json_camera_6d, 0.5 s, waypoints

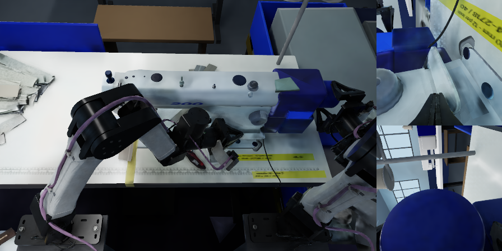R 392 -79 768, -22 -75 62, -7 65 76, 89. L 149 26 806, 90 -7 43, -32 57 76, 0. Camera 758, 4 -52 -85
{"right": {"position": [0.392, -0.079, 0.768], "rotation": [0.973, -0.121, 0.197, -0.073, 0.650, 0.756], "gripper": 0.089}, "left": {"position": [0.149, 0.026, 0.806], "rotation": [0.304, 0.817, -0.490, -0.317, 0.572, 0.757], "gripper": 0.000}}

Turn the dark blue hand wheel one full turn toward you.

{"right": {"position": [0.392, -0.061, 0.760], "rotation": [0.967, -0.055, 0.249, -0.069, 0.884, 0.462], "gripper": 0.090}, "left": {"position": [0.147, 0.031, 0.810], "rotation": [0.304, 0.810, -0.501, -0.339, 0.583, 0.738], "gripper": 0.000}}
